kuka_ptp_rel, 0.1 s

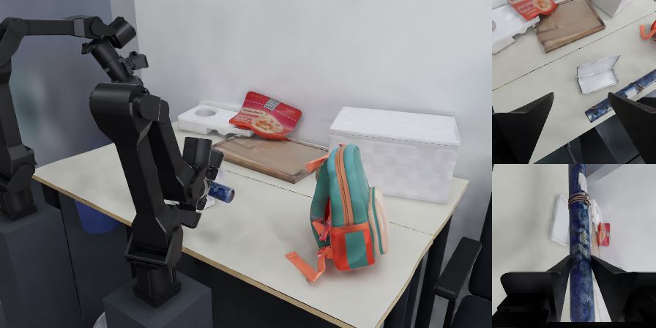R joints 19 76 9 41 -16 -77, 285 -105 122, 73 53 -43, 53 -5 84, 28. L joints -1 90 84 -58 14 24, 372 200 265, 43 -25 -87, -48 -88 2, 85. Camera -426 -775 601, 73 55 -40, 60 -80 0

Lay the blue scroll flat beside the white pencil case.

R: PTP_REL {A1 0.21, A2 0.94, A3 -0.47, A4 0.42, A5 0.21, A6 0.26}
R: GRIP(0.0)
L: GRIP(86.0)
